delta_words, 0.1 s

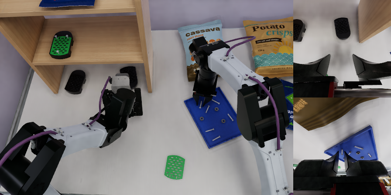R 137 836 408, 0 100 -2, 96 -1 -27, 18. L -142 805 403, -1 54 84, 100 1 1, 78. Camera 852, -7 88 46, 100 8 0

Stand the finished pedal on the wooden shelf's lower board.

R open 1 L right 5 down 4 away 3 tipaway 1 ccw 1 close 1
